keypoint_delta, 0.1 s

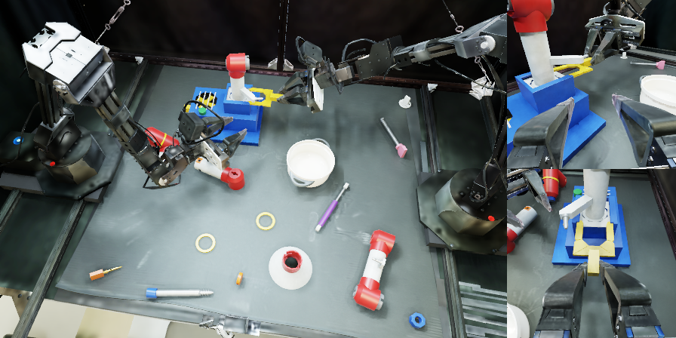R 61 670 651, -88 47 8, 8 -2 100, 13. L -54 679 559, 76 2 64, 65 -3 -76, 48. Camera 777, -1 84 54, 100 2 0

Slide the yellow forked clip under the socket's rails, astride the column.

R497500500500498514498499488 L500500500503500496497500503
